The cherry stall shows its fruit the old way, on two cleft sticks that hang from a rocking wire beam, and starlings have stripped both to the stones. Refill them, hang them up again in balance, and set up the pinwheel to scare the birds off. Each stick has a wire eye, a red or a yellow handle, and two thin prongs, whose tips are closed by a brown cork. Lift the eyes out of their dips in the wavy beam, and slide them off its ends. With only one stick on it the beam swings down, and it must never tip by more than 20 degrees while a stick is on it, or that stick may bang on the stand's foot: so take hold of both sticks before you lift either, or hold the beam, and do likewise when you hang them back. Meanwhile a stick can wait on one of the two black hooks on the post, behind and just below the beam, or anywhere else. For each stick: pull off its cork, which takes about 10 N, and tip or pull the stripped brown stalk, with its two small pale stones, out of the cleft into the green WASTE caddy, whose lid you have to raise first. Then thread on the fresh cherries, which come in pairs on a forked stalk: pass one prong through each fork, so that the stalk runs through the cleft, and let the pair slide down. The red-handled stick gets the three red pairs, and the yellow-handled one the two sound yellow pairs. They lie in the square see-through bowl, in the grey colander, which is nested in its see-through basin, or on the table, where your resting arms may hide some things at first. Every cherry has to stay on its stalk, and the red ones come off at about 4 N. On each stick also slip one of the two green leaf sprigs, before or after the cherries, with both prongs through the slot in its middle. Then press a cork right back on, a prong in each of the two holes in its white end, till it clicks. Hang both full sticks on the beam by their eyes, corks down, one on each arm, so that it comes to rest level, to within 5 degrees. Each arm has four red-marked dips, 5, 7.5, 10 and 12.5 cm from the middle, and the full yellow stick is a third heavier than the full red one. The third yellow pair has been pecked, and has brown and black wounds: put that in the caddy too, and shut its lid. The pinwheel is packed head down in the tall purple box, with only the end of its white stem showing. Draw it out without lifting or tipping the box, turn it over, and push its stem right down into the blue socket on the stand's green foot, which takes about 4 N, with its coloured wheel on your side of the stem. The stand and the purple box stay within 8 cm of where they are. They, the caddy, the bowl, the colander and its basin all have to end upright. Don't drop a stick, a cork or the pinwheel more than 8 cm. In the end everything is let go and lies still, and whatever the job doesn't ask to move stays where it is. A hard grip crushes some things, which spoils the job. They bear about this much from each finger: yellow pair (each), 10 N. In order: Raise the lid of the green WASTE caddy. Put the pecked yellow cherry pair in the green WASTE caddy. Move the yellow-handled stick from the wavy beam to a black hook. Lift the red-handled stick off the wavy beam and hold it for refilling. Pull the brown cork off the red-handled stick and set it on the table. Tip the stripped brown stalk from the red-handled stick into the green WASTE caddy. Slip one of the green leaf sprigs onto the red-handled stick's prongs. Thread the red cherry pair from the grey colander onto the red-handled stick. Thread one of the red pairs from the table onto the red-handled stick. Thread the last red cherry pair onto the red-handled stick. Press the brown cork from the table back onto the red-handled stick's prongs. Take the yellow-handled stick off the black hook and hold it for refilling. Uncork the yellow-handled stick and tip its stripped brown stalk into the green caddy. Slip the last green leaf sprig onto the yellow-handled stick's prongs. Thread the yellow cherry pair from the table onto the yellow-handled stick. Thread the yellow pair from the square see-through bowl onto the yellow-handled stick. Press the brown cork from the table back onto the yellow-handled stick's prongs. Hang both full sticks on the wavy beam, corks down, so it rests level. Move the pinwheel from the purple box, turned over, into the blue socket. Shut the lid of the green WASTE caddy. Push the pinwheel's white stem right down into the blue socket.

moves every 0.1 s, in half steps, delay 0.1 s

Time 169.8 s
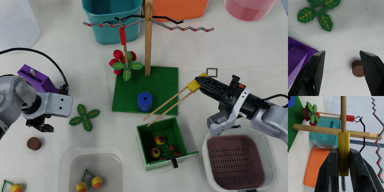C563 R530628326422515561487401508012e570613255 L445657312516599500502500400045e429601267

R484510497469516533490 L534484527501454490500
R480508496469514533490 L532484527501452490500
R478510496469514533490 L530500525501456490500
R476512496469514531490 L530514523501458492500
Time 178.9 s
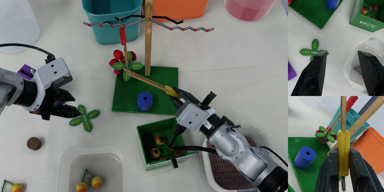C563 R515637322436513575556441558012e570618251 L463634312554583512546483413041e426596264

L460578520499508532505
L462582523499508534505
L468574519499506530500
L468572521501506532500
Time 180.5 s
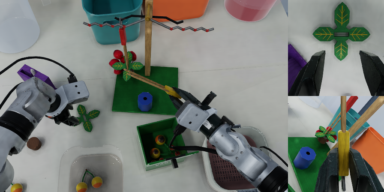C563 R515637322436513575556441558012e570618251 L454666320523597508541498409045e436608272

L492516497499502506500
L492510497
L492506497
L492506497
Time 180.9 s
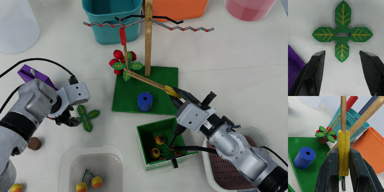C563 R515637322436513575556441558012e570618251 L454667320523597508540498408045e436609272

L492506497
L492506497
L494506497
L496504498
hold
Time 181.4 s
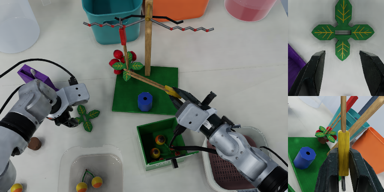C563 R515637322436513575556441558012e570618251 L453668319521597508540499408045e436609272

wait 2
L500512498
L498524498
L500528498500498500500
L500522500
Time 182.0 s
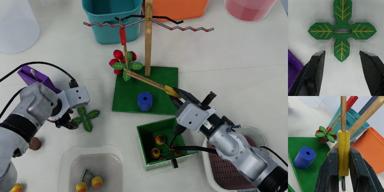C563 R515637322436513575556441558012e570618251 L452671319521598507540498408045e436611272

L500514500
L500510500
L502504502500500498494
L502502502500500498494
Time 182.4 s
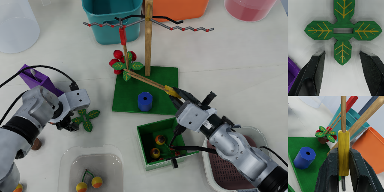C563 R515637322436513575556441558012e570618251 L452673319520598508541499409043e437612272

L502502500500500498487
L502502498500500500487
L504502496498500500487
L502502496498500500487
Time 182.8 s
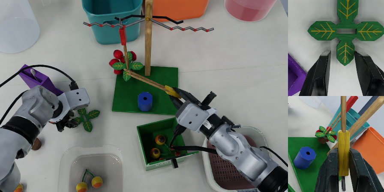C563 R515637322436513575556441558012e570618251 L452673319520598509541500409026e437612272

L502502496498500500487
L502502498498500498489
L502502498498500500490
L502502498498500500494
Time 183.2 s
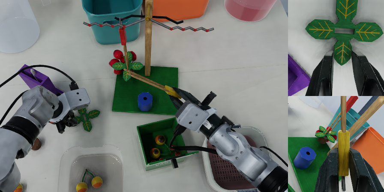C563 R515637322436513575556441558012e570618251 L452673319520598509541499409022e437612272

L502502498500500500494
L502486498500500500494
L500472498500500500504
L498458500
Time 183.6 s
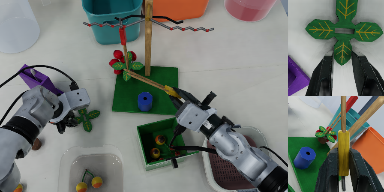C563 R515637322436513575556441558012e570618251 L452672318520598507541498409022e436611272

L497450508
L497464508
L497480506
L497488506
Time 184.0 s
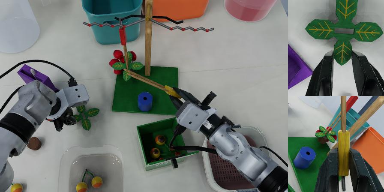C563 R515637322436513575556441558012e570618251 L452667318520598506541497409022e435608271

L495488508
L495488510
L495488510
L497492508
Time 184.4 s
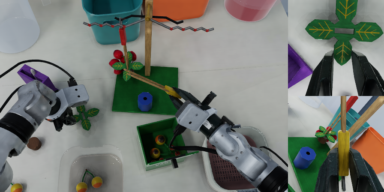C563 R515637322436513575556441558012e570618251 L452667318520598507541498409022e435608271

L500496504
L500498504
hold
hold
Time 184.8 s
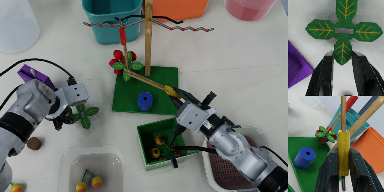C563 R515637322436513575556441558012e570618251 L452666319520598508541499409022e435608271

hold
hold
L509458491499498486500
L516414479501494472500
L525384472499492462500
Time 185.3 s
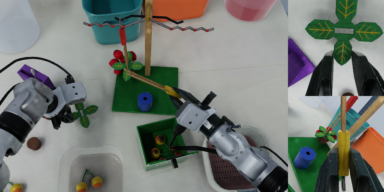C563 R515637322436513575556441558012e570618251 L451659318526596510543497410022e433605270

L535384469498492460500
L545386468498492460500
L547386468498490458500
L561390467498490458500
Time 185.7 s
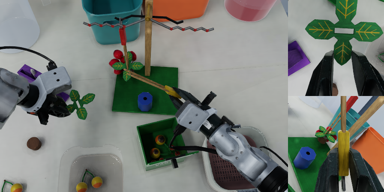C563 R515637322436513575556441558012e570618251 L457638314546588512547487413022e427597264

L569394468498490458500
L575398469496488457500
L577398469496488457500
L579398469496486457500
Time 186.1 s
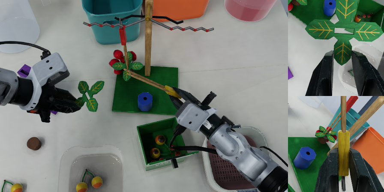C563 R515637322436513575556441558012e570618251 L469620310565574516549475416022e426592262

L579398469496488457500e507502509
L562432476495492467500e507508513
L544466482496498480500
L523490492497498490500
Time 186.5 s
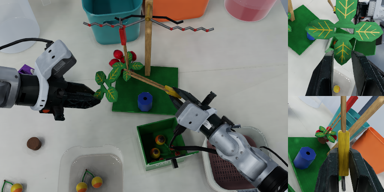C563 R515637322436513575556441558012e570618251 L480607307576562520549466420022e427592263

L523498494499500492500
L518500496499500494500
L519502494499500494500
L521502494499500494500e498500498
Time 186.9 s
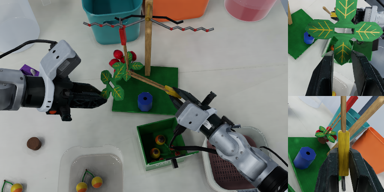C563 R515637322436513575556441558012e570618251 L483607306578559521549464421022e427593264

L515502493e496498496
L508502497
L504502498
hold
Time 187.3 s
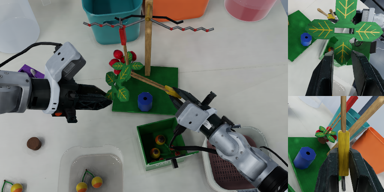C563 R515637322436513575556441558012e570618251 L484607306579558521548463421022e427593264

hold
hold
L505502512
L506502527500502498500
L503504536
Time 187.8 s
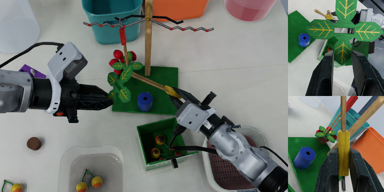C563 R515637322436513575556441558012e570618251 L486607308580557519546462420022e428593265

L497504528
L498506522502500500500
L500504520
L502504522
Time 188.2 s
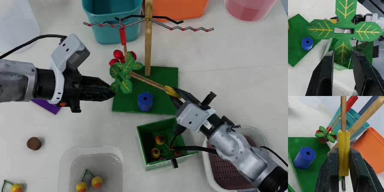C563 R515637322436513575556441558012e570618251 L486608311580556519545462419022e430592267

L502502520502500500500
L500504520
L500502520
L501502516
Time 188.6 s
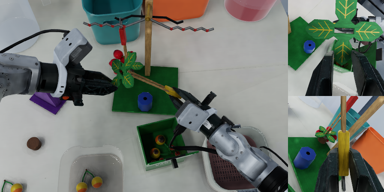C563 R515637322436513575556441558012e570618251 L487608314581556519545462419022e432592268

L499502508
L498502504
hold
hold
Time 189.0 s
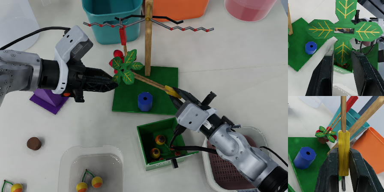C563 R515637322436513575556441558012e570618251 L487608315581556519545462419022e433592268

hold
hold
L502502500
L506506501
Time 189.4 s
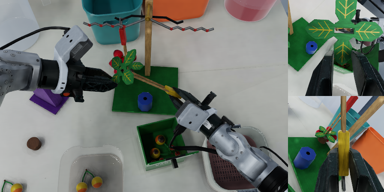C563 R515637322436513575556441558012e570618251 L486608315580556519546463419022e433592269

L508508501
L510510501
L508506499
L504502498
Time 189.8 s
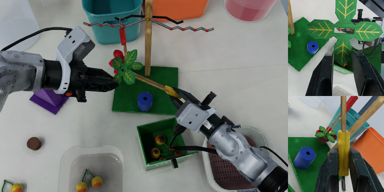C563 R516637322436513575556441558012e570618251 L487609316580557520547463419022e433593269

hold
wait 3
L502500496
L504500496
hold
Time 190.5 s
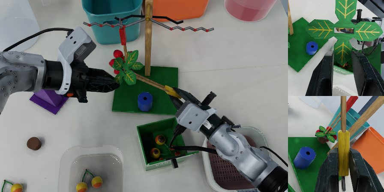C563 R516637322436513575556441558012e570618251 L488609316580556520546463419022e433593269

hold
hold
hold
L504506498
L508508499
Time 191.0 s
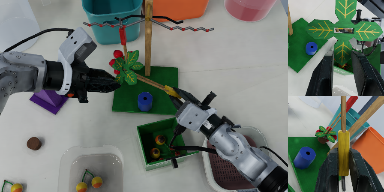C563 R516637322436513575556441558012e570618251 L488610316580556520546463419022e433593269

L512510501
L508506501
L504502500
hold
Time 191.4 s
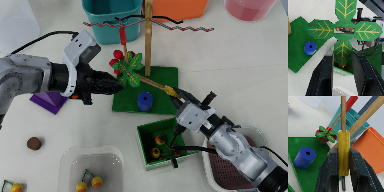C563 R515637322436513575556441558012e570618251 L489611315580557519546462419022e434594269

hold
hold
L504502502
L508506503
L512510501
